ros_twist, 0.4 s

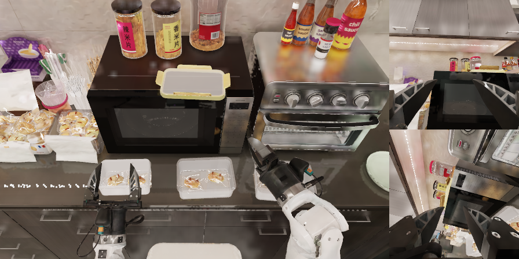R 465 -147 271, 87 48 3, 14 -21 -97, 41. L 398 214 241, 88 2 47, 1 -100 3, 76. Camera 0 3 854, 66 1 -75, 2 -100 1

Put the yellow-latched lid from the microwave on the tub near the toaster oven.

right_twist: {linear: {x: 0.067, y: 0.113, z: 0.068}, angular: {x: 0.15, y: 0.24, z: -0.04}}
right_gripper: {position: 0.038}
left_twist: {linear: {x: 0.000, y: 0.000, z: 0.000}, angular: {x: 0.00, y: 0.00, z: 0.00}}
left_gripper: {position: 0.076}
